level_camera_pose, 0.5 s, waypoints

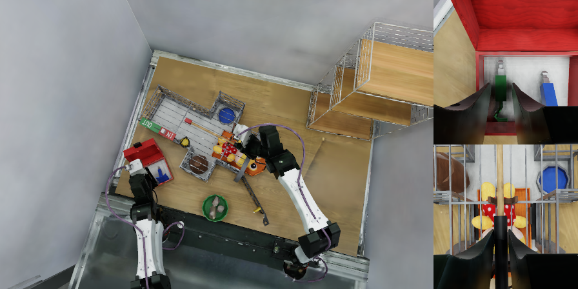R 97 955 181, -68 65 34, 45 1 89, 18. L -312 1093 71, -31 69 66, 91 0 42, 29. Camera 1117, 0 98 19, 100 0 0
R524739295432565534545501589018 L422773268469569566591500542029

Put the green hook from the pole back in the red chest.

R525739295433566534546501589000 L421756270467565569590500543030
